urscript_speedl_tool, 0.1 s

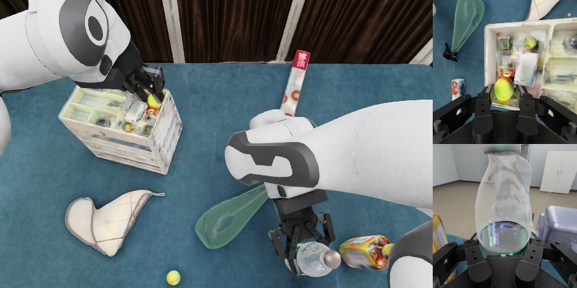R 200 719 14, 29 30 -91, -95 -3 -31, 59. L -147 609 358, 29 95 -11, -92 31 23, 35. Camera 860, 0 93 37, 100 0 0

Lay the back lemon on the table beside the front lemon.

speedl(in_tool([-0.045, 0.004, 0.017, -0.02, 0.00, -0.02]), a=5) # right
rq_move(198) # right
speedl(in_tool([0.001, 0.000, -0.004, -0.01, 0.03, 0.00]), a=5) # left
rq_move(149) # left
